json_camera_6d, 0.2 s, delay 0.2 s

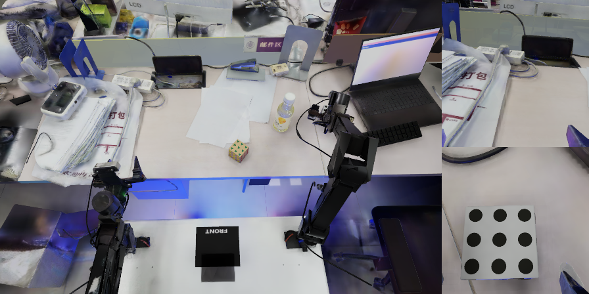R 436 -120 1065, 29 -17 94, 91 35 -22, 88. L -330 48 885, -6 -84 54, 99 -12 -6, 88. Camera 951, -2 -48 -88
{"right": {"position": [0.436, -0.120, 1.065], "rotation": [0.290, -0.923, -0.252, 0.912, 0.347, -0.221], "gripper": 0.088}, "left": {"position": [-0.330, 0.048, 0.885], "rotation": [-0.117, -0.533, -0.838, 0.991, -0.117, -0.064], "gripper": 0.088}}

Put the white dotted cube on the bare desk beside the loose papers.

{"right": {"position": [0.450, -0.131, 1.108], "rotation": [0.283, -0.922, -0.266, 0.914, 0.343, -0.216], "gripper": 0.088}, "left": {"position": [-0.330, 0.048, 0.885], "rotation": [-0.117, -0.533, -0.838, 0.991, -0.117, -0.064], "gripper": 0.088}}
